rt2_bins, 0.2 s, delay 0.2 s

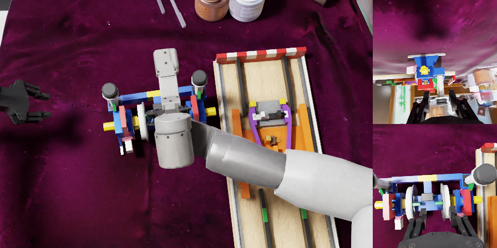R 474 71 146, 50 11 -86, 20 -98 -1, 39. L 472 331 144, 15 -69 -70, 98 22 0, 33. Camera 126 13 1113, 32 2 -95, 6 -100 0

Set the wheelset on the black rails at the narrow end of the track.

0 129 132 126 128 128 128 115 128 128 128 128 128 128 136
